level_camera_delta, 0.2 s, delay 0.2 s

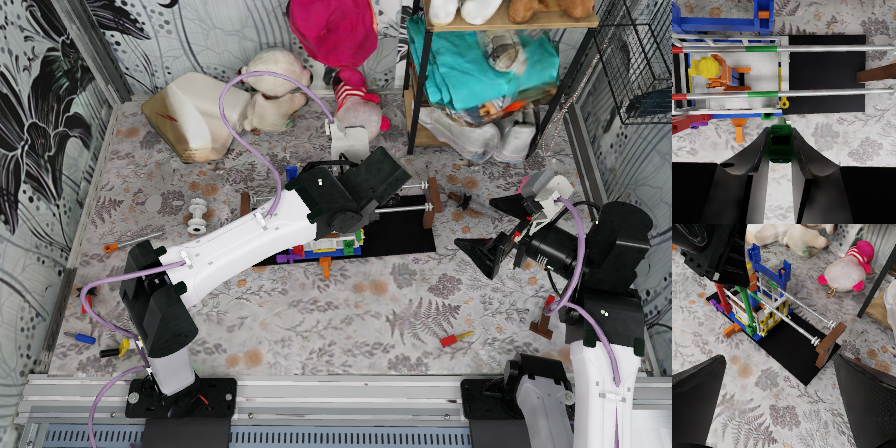R 199 664 370, -73 15 67, 67 -2 74, 89. L 6 749 456, 4 70 71, 100 -8 3, 16. Camera 963, -3 87 49, 100 3 0

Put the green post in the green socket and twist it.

R500507502498501501501 L487511499499497509484
